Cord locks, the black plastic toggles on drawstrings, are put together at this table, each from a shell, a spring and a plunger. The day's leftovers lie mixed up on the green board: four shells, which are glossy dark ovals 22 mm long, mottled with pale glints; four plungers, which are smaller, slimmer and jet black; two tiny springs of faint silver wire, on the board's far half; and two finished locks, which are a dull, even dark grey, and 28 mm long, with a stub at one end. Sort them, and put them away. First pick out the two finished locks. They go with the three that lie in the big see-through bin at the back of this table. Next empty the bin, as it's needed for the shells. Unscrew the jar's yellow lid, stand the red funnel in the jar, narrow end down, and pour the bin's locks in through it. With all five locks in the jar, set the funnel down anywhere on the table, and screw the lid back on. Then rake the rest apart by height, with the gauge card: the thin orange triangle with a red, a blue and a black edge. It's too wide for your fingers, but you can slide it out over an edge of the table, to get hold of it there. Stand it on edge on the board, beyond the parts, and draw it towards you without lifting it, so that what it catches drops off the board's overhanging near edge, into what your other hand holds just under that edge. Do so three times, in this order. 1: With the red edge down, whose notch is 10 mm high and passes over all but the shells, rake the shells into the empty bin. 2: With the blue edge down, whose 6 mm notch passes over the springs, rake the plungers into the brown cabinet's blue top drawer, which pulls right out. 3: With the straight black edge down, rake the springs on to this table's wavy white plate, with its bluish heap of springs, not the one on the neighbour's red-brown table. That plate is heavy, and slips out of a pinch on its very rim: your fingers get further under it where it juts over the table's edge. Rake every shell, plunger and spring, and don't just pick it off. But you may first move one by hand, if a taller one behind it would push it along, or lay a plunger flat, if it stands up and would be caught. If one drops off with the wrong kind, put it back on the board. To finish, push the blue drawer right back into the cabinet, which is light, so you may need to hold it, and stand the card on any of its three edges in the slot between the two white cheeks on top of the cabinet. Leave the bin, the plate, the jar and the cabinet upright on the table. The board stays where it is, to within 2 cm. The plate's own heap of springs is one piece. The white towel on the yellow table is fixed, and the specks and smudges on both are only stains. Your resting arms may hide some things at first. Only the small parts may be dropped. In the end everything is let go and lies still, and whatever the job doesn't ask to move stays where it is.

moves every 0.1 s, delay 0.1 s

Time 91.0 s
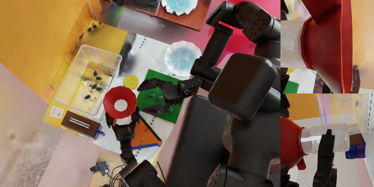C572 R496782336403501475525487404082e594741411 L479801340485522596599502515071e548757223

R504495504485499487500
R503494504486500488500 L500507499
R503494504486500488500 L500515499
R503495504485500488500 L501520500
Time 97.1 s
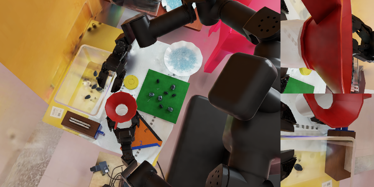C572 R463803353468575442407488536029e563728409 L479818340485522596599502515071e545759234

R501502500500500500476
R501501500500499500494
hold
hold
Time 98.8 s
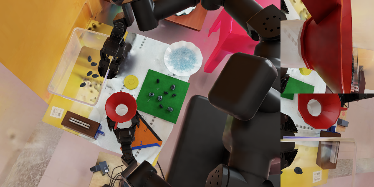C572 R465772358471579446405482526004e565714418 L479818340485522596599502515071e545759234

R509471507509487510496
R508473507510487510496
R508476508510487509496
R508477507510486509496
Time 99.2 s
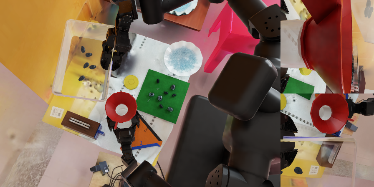C572 R469761362470582452405468504004e569709422 L479818340485522596599502515071e545759234

R507478508511488510496
R507479507511489511496
R505484504512491512496
R503488502512495514496
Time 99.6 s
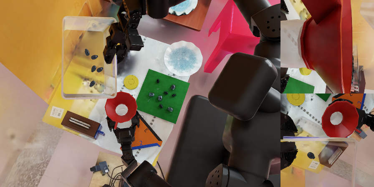C572 R472754366465585461412456482004e573704425 L479818340485522596599502515071e545759234

R501492498511497515496
R501496498511499515496
R502501496511499515496
R504503495511499514496
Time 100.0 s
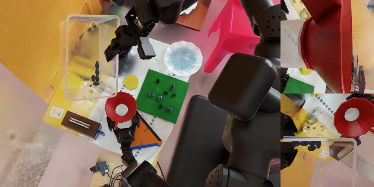C572 R472752367448582475424442470004e579703427 L479818340485522596599502515071e545759234

R504505494510499513496
R504505495509499512496
R504505496506500509496
R502502497502500504496e504508499
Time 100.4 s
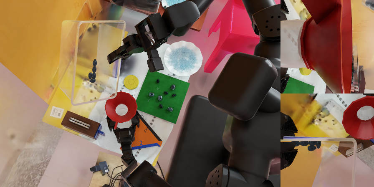C572 R472754366434574486436435461004e582705428 L479818340485522596599502515071e545759234

hold
R498495500
R497494500
R497495500
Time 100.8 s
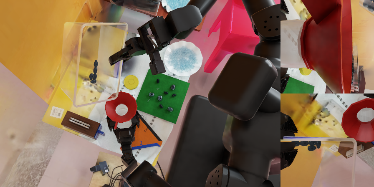C572 R473756366433573487436434460004e583708427 L479818340485522596599502515071e545759234

R498495500
R498495500
R498495500
R497495500
R497495500
R498495500
R498495500
R498495500
R500498499505500508496
R501501497510500514496
R508509491509499513496
R510510489508499512496
R509507491508500511496
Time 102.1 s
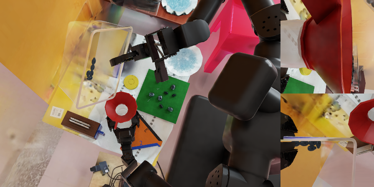C572 R474756365420560496449430450004e584712427 L479818340485522596599502515071e545759234

R510507491507500510496
R509506491507499509496
R509507493507500509496
R506504495505500507496
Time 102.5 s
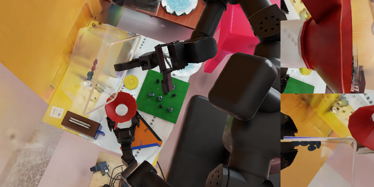C572 R477758362412547502461429441004e584718424 L479818340485522596599502515071e545759234

R505504496503500504496
R503498498503500505496
R503497497503500505496
R503498497503500505496
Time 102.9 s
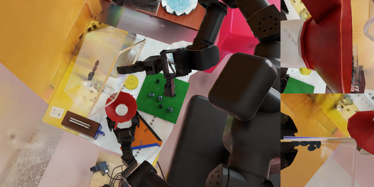C572 R479759361409540505466430437004e584722422 L479818340485522596599502515071e545759234

R502498497502500505496
R503499497502501504496
R503498497503501505496
R503497496503500505496e505510496
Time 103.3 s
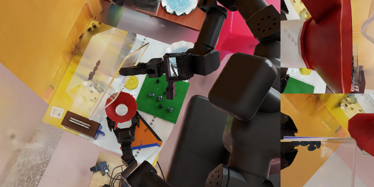C572 R481759360406534507470432434004e584725421 L479818340485522596599502515071e545759234

R503498498502500504496
R503497498502500505496
R502495497503500506496
R503497497503500505496
